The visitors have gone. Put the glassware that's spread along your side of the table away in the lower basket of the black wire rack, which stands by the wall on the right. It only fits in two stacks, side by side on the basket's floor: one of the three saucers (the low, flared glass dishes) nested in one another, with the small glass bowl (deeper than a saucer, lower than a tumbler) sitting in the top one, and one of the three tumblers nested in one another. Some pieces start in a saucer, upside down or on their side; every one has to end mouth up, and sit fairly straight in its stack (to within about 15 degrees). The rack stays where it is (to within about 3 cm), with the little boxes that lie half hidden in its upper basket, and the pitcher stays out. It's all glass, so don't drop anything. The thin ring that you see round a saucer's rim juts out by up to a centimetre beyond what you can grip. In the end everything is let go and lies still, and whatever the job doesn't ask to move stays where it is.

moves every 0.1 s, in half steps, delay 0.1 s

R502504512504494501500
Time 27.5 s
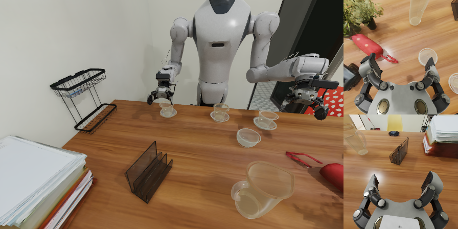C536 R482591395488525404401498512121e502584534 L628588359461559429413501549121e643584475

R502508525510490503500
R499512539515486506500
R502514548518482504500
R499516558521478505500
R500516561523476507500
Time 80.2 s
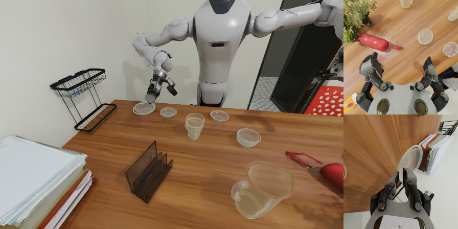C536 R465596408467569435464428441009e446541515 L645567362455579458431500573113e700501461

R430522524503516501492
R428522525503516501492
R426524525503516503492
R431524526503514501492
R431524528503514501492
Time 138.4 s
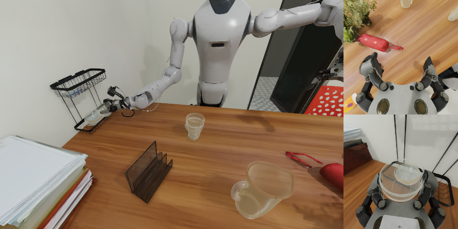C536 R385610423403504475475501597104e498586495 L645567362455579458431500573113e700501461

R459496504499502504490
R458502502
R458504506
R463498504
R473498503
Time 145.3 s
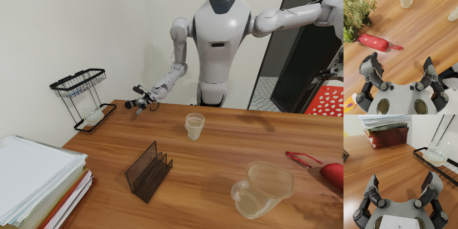C536 R431615419432514428427497568120e513586531 L645567362455579458431500573113e700501461

R569502487504472499500
R571502484504472499500
R569504485504472501500
R571502486504472501500
R571502486504472499500
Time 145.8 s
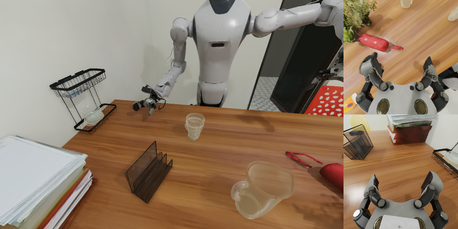C536 R448615415450516415413496550120e512583538 L645567362455579458431500573113e700501461

R571502484504470499500
R569502485504472499500
R569502487504472501500
R571502486503472501500
R571502486503472501500
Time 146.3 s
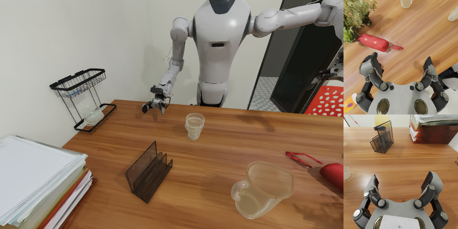C536 R468616410476519405403496524120e507580542 L645567362455579458431500573113e700501461

R571502484504470499500
R571502484504470499500
R568500483502472499500
R570500482502472499500
R570500482503472501500
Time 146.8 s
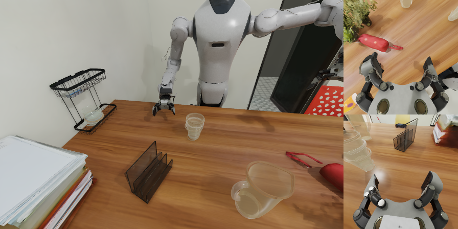C536 R487617406501522402400497498120e502580542 L645567362455579458431500573113e700501461

R570500482503472501500
R568500483502472499500
R568502483504472499500
R564502484504474501500
R538498489501484502500
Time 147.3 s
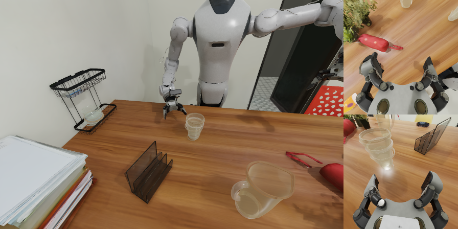C536 R505617402526525407404499473120e497581538 L645567362455579458431500573113e700501461

R532498489500486500500
R537502491502484499500
R535500490502484499500
R523500492500490500500
R517500494501492502500
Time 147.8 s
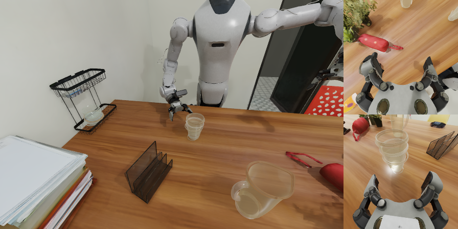C536 R514617400538525411408500461120e494582533 L645567362455579458431500573113e700501461

R518500496501492502500
R515498495500494500500
R514500497500494500500
R514502497500494500500
R513502495500494500500
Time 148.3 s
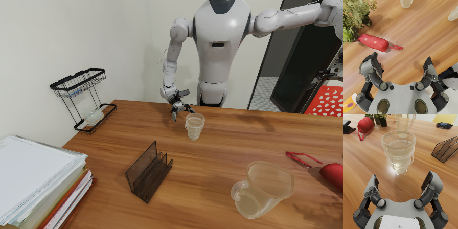C536 R519617399543526413410500456120e493583531 L645567362455579458431500573113e700501461

R513500495501494502500
R508498497
hold
hold
hold
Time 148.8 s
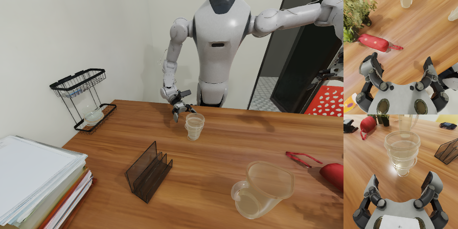C536 R521617399545526415412500453120e493583529 L645567362455579458431500573113e700501461

hold
R505502490
R510506480
R515510471
R518510466
R519510464
R519510462
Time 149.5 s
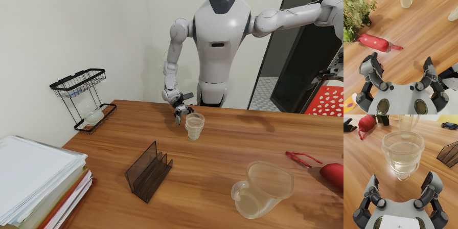C536 R524619393546526415412499453120e495585524 L645567362455579458431500573113e700501461

R519510462
R520510461
R519508464
R518508466
R512504475
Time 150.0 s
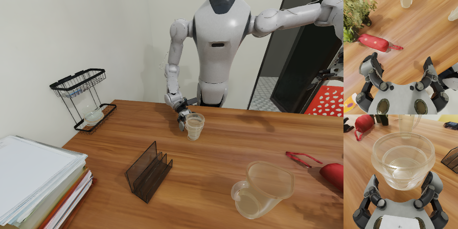C536 R529622384546526415412499453120e498587515 L645567362455579458431500573113e700501461

R511504482
R505502490499500498460
R502500495499500498460
R502500499500500500460
R502502499502500499460
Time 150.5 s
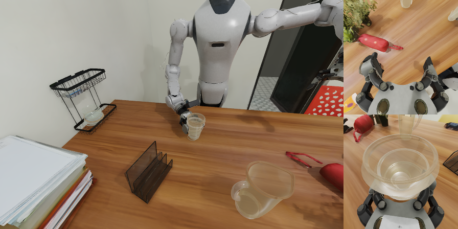C536 R530623381546526415412500452097e499588512 L645567362455579458431500573113e700501461

R502500499502500499460
R500500500500500500460
R500492500
R500484500
R500472500
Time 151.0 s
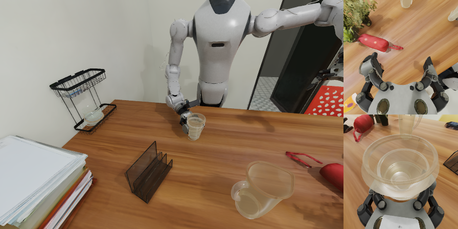C536 R531623381546527415412500452097e499588512 L645567362455579458431500573113e700501461

R497460499
R497458497
R497458497
R497472499
R497484499
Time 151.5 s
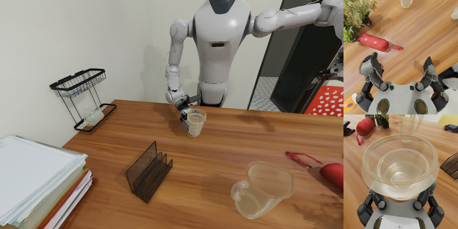C536 R531616381546527415412500452097e499588513 L645567362455579458431500573113e700501461

R497494499
R497492499
R497492499
R497494499
hold
hold
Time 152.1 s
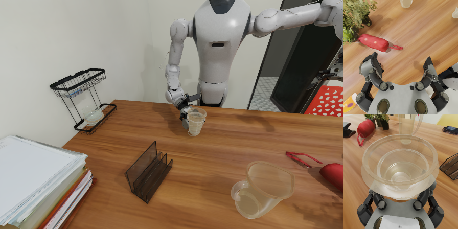C536 R530614381546526415412500452097e499588513 L645567362455579458431500573113e700501461

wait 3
R484498508500508500490
R467498516500516500490
R460500524500518500490
R459502527500520500490
R449500530500524500490
R444498534500526500490
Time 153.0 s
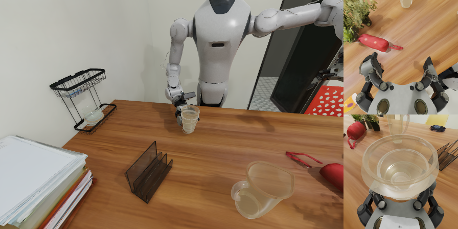C536 R521613385532526409406500466097e500587521 L645567362455579458431500573113e700501461

R441498537498528501490
R439498538498530501490
R439500538500530500490
R439498538500528500490
R439498538500528500490
